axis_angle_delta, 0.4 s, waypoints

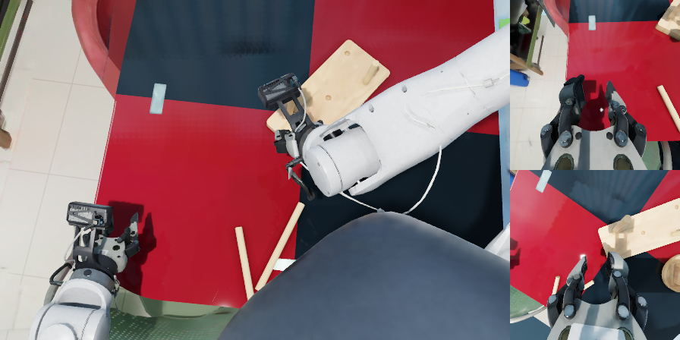R 407 -217 162, 58 -6 -82, -14 -99 -2, 35. L 458 141 130, 60 -56 -57, -68 -73 0, 35. Camera 192 19 997, 22 -16 -96, -59 -81 0

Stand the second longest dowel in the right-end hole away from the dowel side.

right position: -3.3 11.5 -3.2; rotation: 0.17 0.95 -0.27 27.3; gripper: 3.6
left position: 0.0 0.0 0.0; gripper: 3.6
